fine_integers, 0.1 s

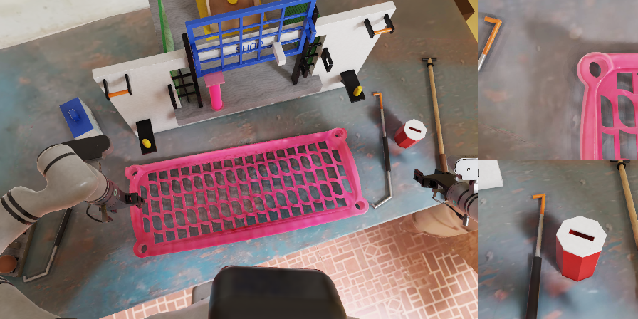R 373 -450 70, 55 3 -84, 7 -100 1, 48. L 256 300 122, 0 0 -100, 23 -97 0, 55. Camera 117 27 992, 29 1 -96, 3 -100 0
37275,-45002,7019,-29986,-1051,-8960,4776,25616,30001,12236,-31196,-3602,12,5528

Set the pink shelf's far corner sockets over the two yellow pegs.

37939,-39376,9559,-30573,-2144,-7172,4788,25615,29996,12237,-31194,-3606,9,5594
